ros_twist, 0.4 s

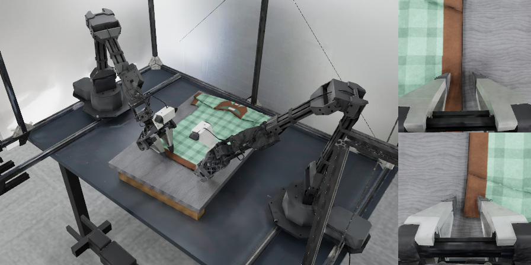R -113 -145 105, -5 58 -81, 99 11 1, 27. L -120 0 108, 4 -59 -81, -100 -6 0, 28. Camera -827 -729 989, 60 50 -62, 64 -77 0

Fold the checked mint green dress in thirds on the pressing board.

right_twist: {linear: {x: -0.002, y: -0.001, z: 0.000}, angular: {x: 0.00, y: 0.00, z: 0.01}}
right_gripper: {position: 0.025}
left_twist: {linear: {x: 0.001, y: -0.001, z: 0.003}, angular: {x: 0.00, y: 0.00, z: 0.00}}
left_gripper: {position: 0.024}
